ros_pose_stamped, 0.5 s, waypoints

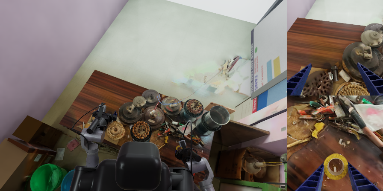R 204 -319 62, 47 16 -87, 33 -95 0, 51. L 439 220 210, 80 -11 -59, -15 -99 -1, 103. Camera 58 -32 1267, 44 0 -90, 3 -100 2
right_pose: {position: {x: 0.2035, y: -0.3189, z: 0.0624}, orientation: {x: -0.954, y: -0.160, z: -0.251, w: 0.043}}
right_gripper: {position: 0.0507}
left_pose: {position: {x: 0.4387, y: 0.2201, z: 0.2100}, orientation: {x: 0.889, y: -0.070, z: 0.452, w: 0.028}}
left_gripper: {position: 0.1034}

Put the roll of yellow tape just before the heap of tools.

right_pose: {position: {x: 0.2299, y: -0.3325, z: 0.0608}, orientation: {x: -0.960, y: -0.115, z: -0.254, w: 0.031}}
right_gripper: {position: 0.0102}
